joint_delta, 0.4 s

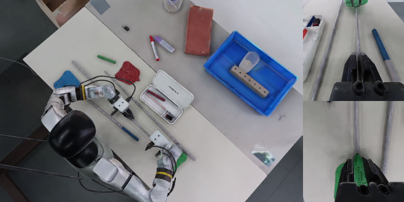R joints -20 -82 33 -17 13 22 62, 208 -226 33, 2 22 -98, 100 -9 0, 17. L joints -28 34 -42 3 -15 8 -54, 220 -25 23, -5 -88 -48, -100 6 0, 6. Camera 65 -269 1431, 19 16 -97, 65 -76 1

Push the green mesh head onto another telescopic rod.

R485514509482493532503485 L500500500500501500501495
